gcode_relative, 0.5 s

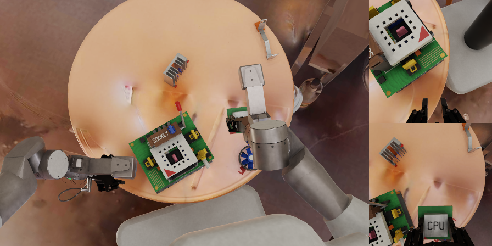R 330 -181 197, 42 -3 -91, -18 -98 -5, 40. L 301 141 99, -18 -46 -87, -93 36 0, 21. Camera 113 32 1304, 22 -7 -97, -30 -95 0

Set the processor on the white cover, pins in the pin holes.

T1 G91 G1 X-15.1 Y119.9 Z-12.4 A-1.0 B6.9 C16.0 S25.2
T2 G91 G1 X0.0 Y0.0 Z0.0 A0.0 B0.0 C0.0 S21.7
